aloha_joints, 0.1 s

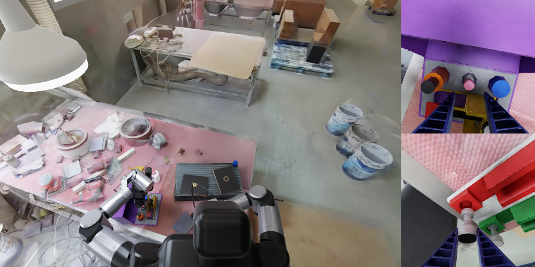R joints -78 -28 87 -115 -84 86 -17, 120 -65 72, -26 -16 -95, 53 -85 0, 26. L joints -46 69 -43 -96 65 93 -43, 363 382 106, -4 27 -96, 99 13 -1, 41. Camera -73 43 1234, 66 -3 -75, -2 -100 2
[-0.804, 1.197, -0.747, -1.674, 1.136, 1.631, -0.750, 0.40, -1.353, -0.491, 1.522, -2.005, -1.463, 1.500, -0.293, 0.25]

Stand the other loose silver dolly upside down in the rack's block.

[-0.804, 1.197, -0.747, -1.674, 1.136, 1.631, -0.750, 0.41, -1.342, -0.490, 1.533, -2.009, -1.437, 1.486, -0.289, 0.11]
